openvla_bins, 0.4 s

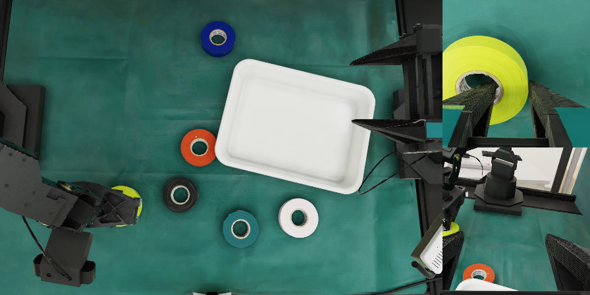R 172 -69 403, -100 1 -1, -1 -100 6, 67. L -217 107 626, -3 17 99, -99 -17 0, 25. Camera 676, 3 -16 -99

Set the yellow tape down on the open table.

128 128 128 128 128 128 255 121 89 128 129 126 129 40
